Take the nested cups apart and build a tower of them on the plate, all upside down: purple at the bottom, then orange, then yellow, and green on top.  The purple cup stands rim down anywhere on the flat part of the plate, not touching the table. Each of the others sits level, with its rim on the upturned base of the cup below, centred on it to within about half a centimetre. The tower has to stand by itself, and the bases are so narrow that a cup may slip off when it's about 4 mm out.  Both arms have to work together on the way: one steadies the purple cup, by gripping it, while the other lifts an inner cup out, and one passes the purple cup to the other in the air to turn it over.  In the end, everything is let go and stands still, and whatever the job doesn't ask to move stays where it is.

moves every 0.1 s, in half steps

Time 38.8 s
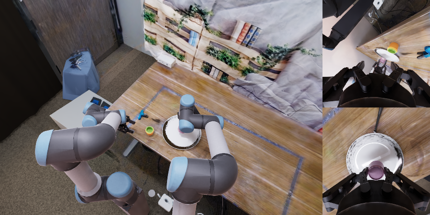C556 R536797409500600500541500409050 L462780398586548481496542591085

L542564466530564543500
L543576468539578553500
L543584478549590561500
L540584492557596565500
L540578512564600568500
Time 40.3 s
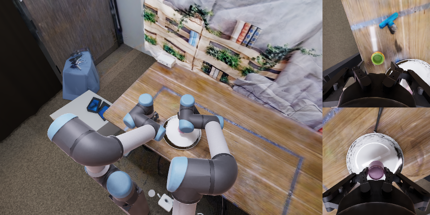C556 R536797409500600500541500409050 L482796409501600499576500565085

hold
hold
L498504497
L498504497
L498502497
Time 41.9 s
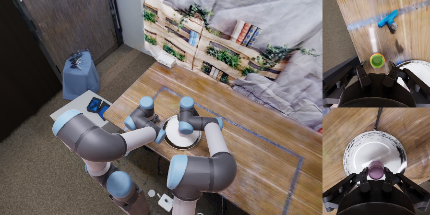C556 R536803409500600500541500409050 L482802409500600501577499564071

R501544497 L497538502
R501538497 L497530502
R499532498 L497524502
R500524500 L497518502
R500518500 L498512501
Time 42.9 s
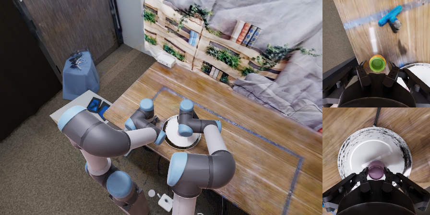C556 R536809409500600500541500409050 L481807409500600500577500564063

R500502500500502500535
R500492500500502500535 L501500502500498500460
R500482500500502500535 L500496500500500500460
R500482500500500500529 L501496502500500500460
R500470500500500500513 L501484502500500500460
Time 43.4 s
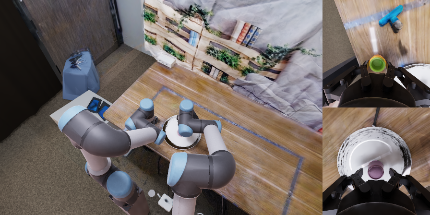C556 R536808408500600499540499408085 L481807409500600500577500564052

R501460502 L501472502
R499462503 L501468502
R499466503 L503466501
R501474504 L504468502
R501480504 L504470502
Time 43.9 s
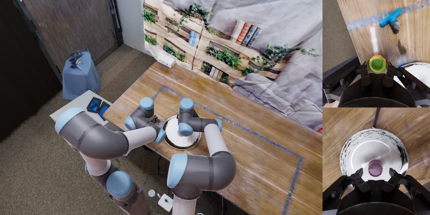C556 R536805408500600499540499408085 L481804409499600499577501564052

R501482504 L504472502
R501484504 L504474502
R501486504 L504476502
R499490503 L504478502
R501494502 L505480504
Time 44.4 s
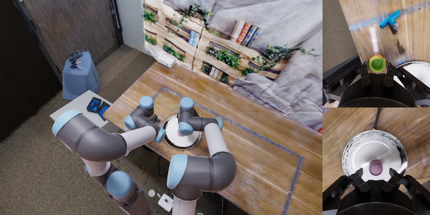C556 R536803409500600499540500408085 L481801409499600499577501564052

L505480504
L505482504
L504482502
R500504500 L504482502
R500504500 L504482502
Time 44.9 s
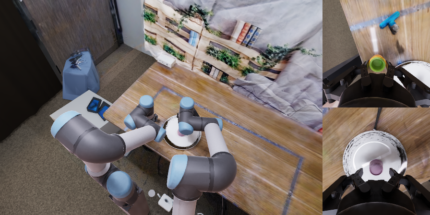C556 R536803409500600500540500408085 L481800409499600499577501564052

R500504500 L504484502
R500504500 L505484504
R500504500 L505484504
R500504500 L505484504
L504484502
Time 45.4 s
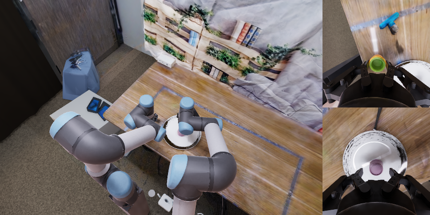C556 R536803409500600500540500408085 L481798409499600499577501564052

L504484502
L504484502
L504486502
L504488502
L505490504
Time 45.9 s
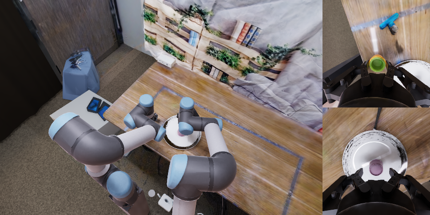C556 R536803409500600500540500408085 L481797409499600499577501564052

L505490504
L505492504
L504494502
hold
hold
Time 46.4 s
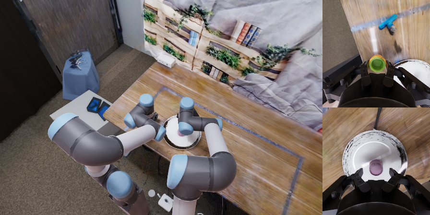C556 R536803409500600500540500408085 L481796409500600500577500564052

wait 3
L501502502501500497490
L508502504503500493490
L520500511505500487490
L531500517507500478490
L546498524510500469490
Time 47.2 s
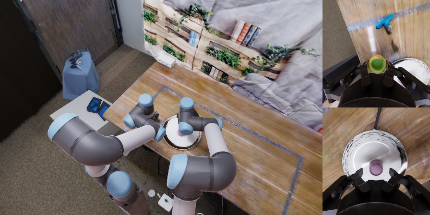C556 R536803409500600500540500408085 L484796411505600502577495564052

L558492531514500461490
L568484535519502453490
L575472538523504445490
L578460539527506440490
L578446539531508435490
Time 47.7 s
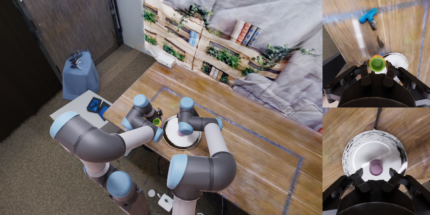C556 R536803409500600500540500408085 L495792416530595512573469561052

L574432534534512433490
L570418527538516432490
L560406517541518433490
L551396506545520435490
L540388494546522437490
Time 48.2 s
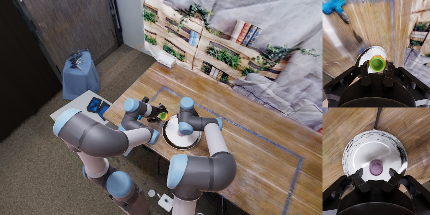C556 R536803409500600500540500408085 L506779421562574526559434546052

L530386480547524441490
L519386468547526445490
L509390457548526450490
L502398450547526455490
L496410445544524462490
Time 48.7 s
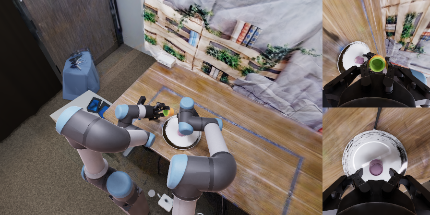C556 R536803409500600500540500408085 L509761416583545531541411520052

L492422442541522467490
L490436446535518473490
L490452454530514480490
L489468464521510485490
L493482476513506491490
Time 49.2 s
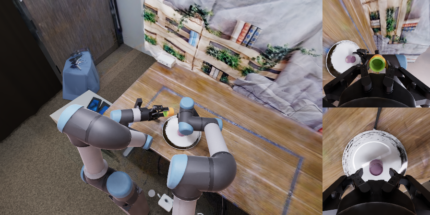C556 R536803409500600500540500408085 L508751409591528530529404499052

L494492485507504495490
L495500493
L497504495
L496506498
L497506499
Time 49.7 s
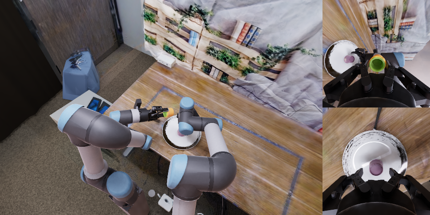C556 R536803409500600500540500408085 L508750408592525529528404497052

L497506499
L497504499
hold
hold
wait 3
R497488499496500515500
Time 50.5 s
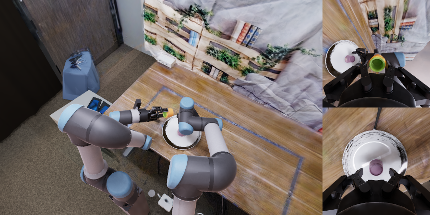C556 R536803409500600499540500408085 L507751408592526529528404497052

R494478499492500530500
R492466498488500542500
R488458501485500549500
R487454502485500552500
R484452501485500552500
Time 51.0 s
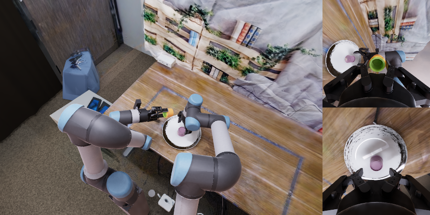C556 R535798408479598493540502408085 L507751408592526529528404497052

R482452503485500549500
R482454503485500549500
R481456504486500546500
R481456504485500545500
R480456502486500543500
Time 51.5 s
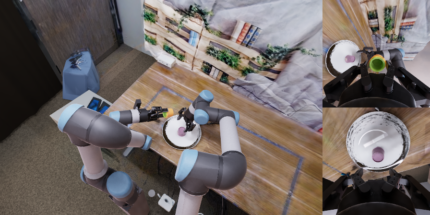C556 R532791409456589486539505408085 L507751408592526529528404497052

R480458502488500542500
R480458502487500541500
R478458503487500541500
R478460503487500541500
R478460503487500541500
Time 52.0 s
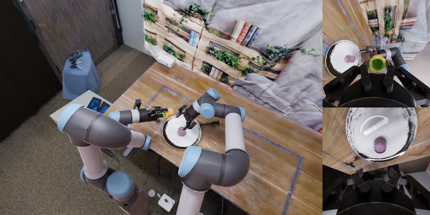C556 R528784409438576480538507408085 L508751408592526529528404497052

R478460503488502540500
R478460503487502538500
R478460503487502538500
R476460504487500538500
R476460504487500538500
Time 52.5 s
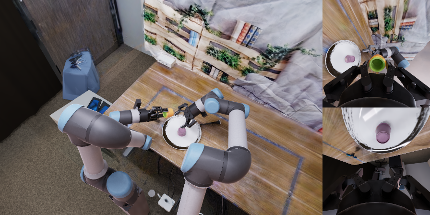C556 R525777409425561476536509407085 L508751408592526529528404497052

R476460504487500538500
R478460503487500538500
R478460503487500538500
R479460505488500540500
R479460505488500540500
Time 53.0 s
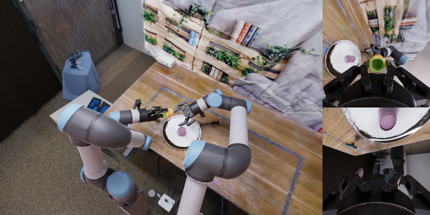C556 R521770409414543473535510407085 L508751408592526529528404497052

R479460505488502540500
R478458503487502541500
R478458503487502541500
R478458503487500541500
R478460503486500543500
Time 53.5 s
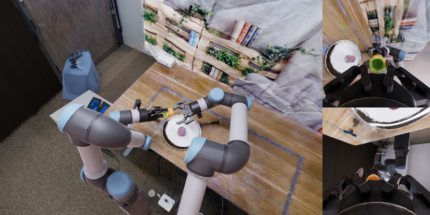C556 R518763409407523471532511406085 L508751408592526529528404497052

R478460503486500543500
R478460503486500546500
R477460501484500547500
R477458501484500550500
R477458501482500551500
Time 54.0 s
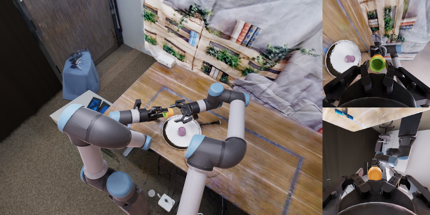C556 R515757409405498470530512405085 L508751408592526529528404497052

R480462502484500550500
R481466501484502547500
R487478502489502534500
R491488501491500523500
R494496502496500512500
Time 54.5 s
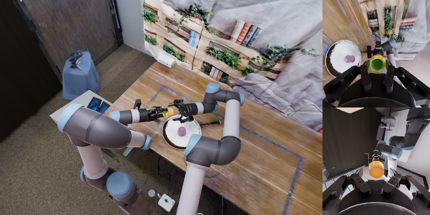C556 R513751409407476471527511404085 L508751408592526529528404497052

R496502501497500507500
R497504499
R497506499
R497506499
R497504499
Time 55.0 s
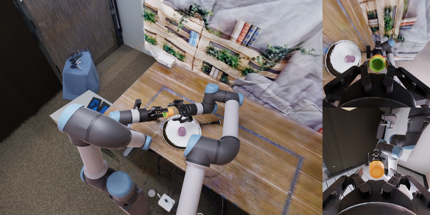C556 R513752409408474471527511404085 L508751408592526529528404497052

hold
hold
hold
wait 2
R502500499499500498471
R501500497499500498471
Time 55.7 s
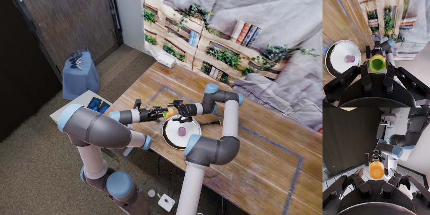C556 R512752409408473471527511404085 L508751408592526529528404497052

R501498494500500500471
R501496494
R501496497502500499485
R502496499502500499460
R502496499502500499460
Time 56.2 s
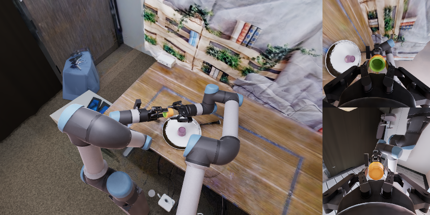C556 R512752409408474471527510404056 L508751408592526529528404497052

R502496499500500500460
R502496499
R502496499500500500460
R500496500500500500460
R500496500500500500460
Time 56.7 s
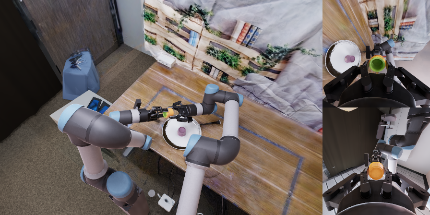C556 R512752409408474471527510404046 L508750408592526529528404497052

L501500502500500500514
L501500502498500501513
L498500501498500501513
L496500501498500501513
L494500499500500500509
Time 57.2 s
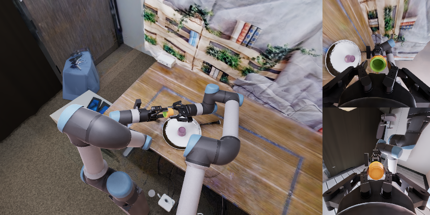C556 R512752408408474471527510404046 L508751408592526529528404498065

L493498500
L492498498
L492498498
R500504500 L492498498
R500504500 L492498498
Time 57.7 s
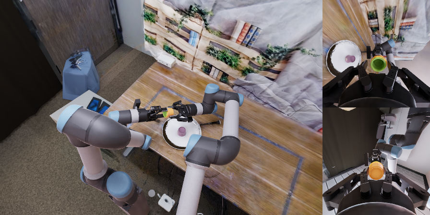C556 R512751408408474471527510404046 L507750408592526529528404497065

R500504500 L493498497
L496498498
L496500498
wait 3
L499498496
L499496496
L499496496
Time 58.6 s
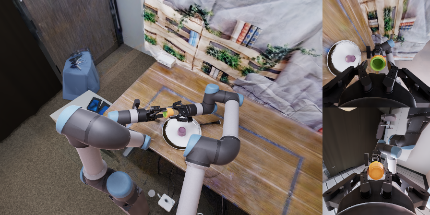C556 R512752408408474471527511404046 L506750407592526529528404497065

L501496497
L501498497500500500475
L502500499500500500475
L502500499500500500475
hold
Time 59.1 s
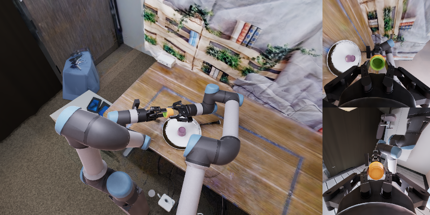C556 R512752408408474471527511404046 L506750407592526529528404497050

L502500499500500500489
L502500499500500500491
L500500500500500500491
L500500500500500500491
R509504503
R520506508
R531508510
R538510513
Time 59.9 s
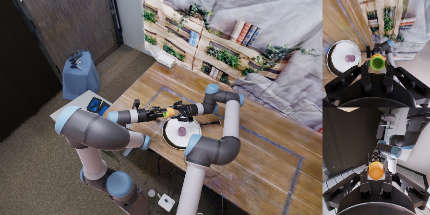C556 R514752409408474471527510404046 L506750407592526529528404497049

R543512514
R545512513
R545514513505500487490
R545516513508500473490
R543522509515500458490
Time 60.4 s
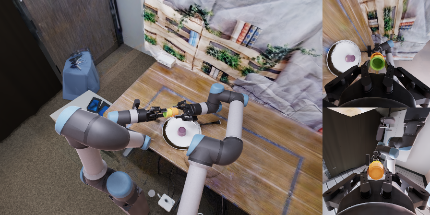C556 R520755411407478471528510404046 L506750407592526529528404497049

R540526509519500446490
R539530507520500440490
R536532507520500438490
R535534505521502439490
R531536503521502439490
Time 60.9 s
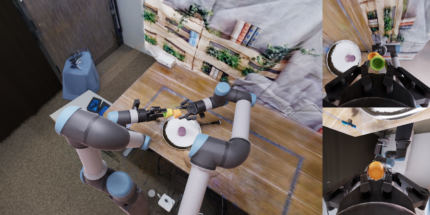C556 R525760412405509469532510406046 L506750407592526529528404497049

R530538501521502442490
R526540499519502443490
R525542497519502446490
R524542496519500446490
R521542495518500449490
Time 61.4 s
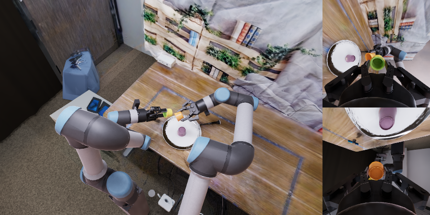C556 R529767412412539472534510406046 L506750407592526529528404497049

R519542496518500449490
R517544496516500450490
R517544496518500451490
R514544495516500453490
R514544495516500453490
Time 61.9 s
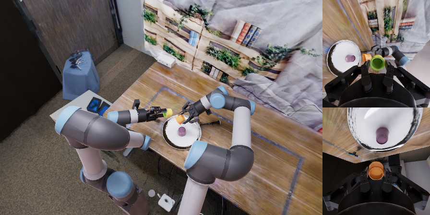C556 R532774411425562476537508407046 L506750407592526529528404497049

R513544494516500453490
R513544494516500453490
R511542495516500453490
R511542495516500453490
R511542495517500454490
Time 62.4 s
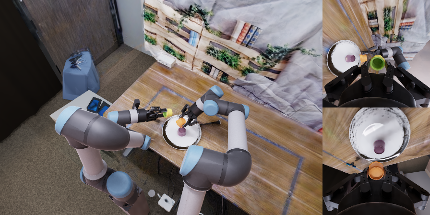C556 R533782410442580481539506408046 L506750407592526529528404497049

R509540496517500454490
R508532497514500464490
R506528498512500465490
R506526498512500468490
R506524498512500468490
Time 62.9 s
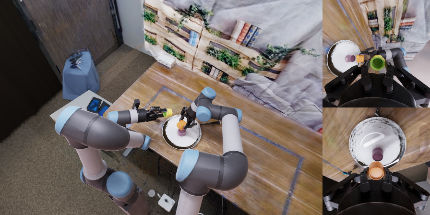C556 R535788409459590486540504408046 L506750407592526529528404497049

R504518499510500476490
R504516499510500476490
R504514499509500477490
R504514499509500477490
R504514499509500477490
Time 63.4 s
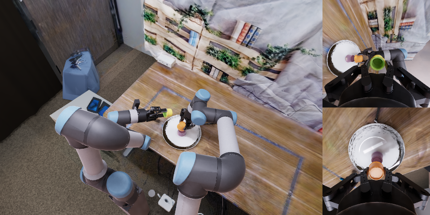C556 R535791409471595490540503408046 L506750407592526529528404497049

R503512501508500480490
R502510499508500480490
R502510499506500481490
R502508499507500483490
R503508501507500483490
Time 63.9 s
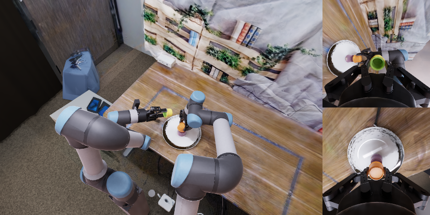C556 R536794409481598493540502408046 L506750407592526529528404497049

R503506501506500484490
R503506501507500485490
R501504502505500487490
R501504502505500487490
R501502502505500489490
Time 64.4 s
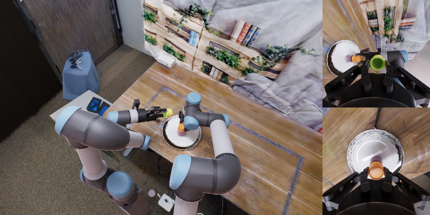C556 R536795409488599496540501408046 L506750407592526529528404497049

R501502502505500489490
R501502502505500489490
R501502502505500489490
R501502502505500489490
R500502500504500488490
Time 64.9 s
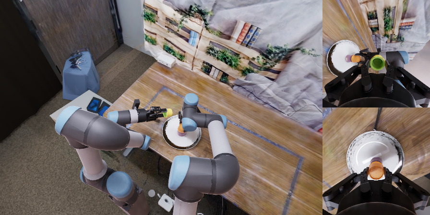C556 R536796409493600497540500408046 L506750407592526529528404497049

R500502500504500488490
R502502499505500487490
R503502501505500489490
R501502502504500492490
R501498502504498495490
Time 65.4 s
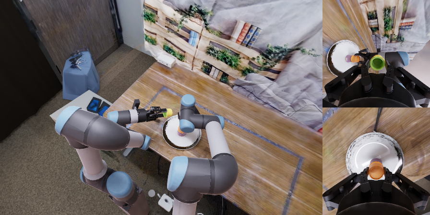C556 R536797409499600499540500408046 L506750407592526529528404497049

hold
hold
R500496500
R500496500
hold
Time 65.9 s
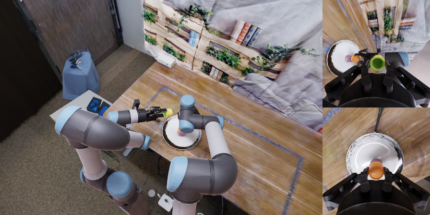C556 R536797409500600500541500409046 L506750407592526529528404497049

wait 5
R500502500
R500504500
R500506500
R500508500
R500510500
R500510500
R500512500
R500512500
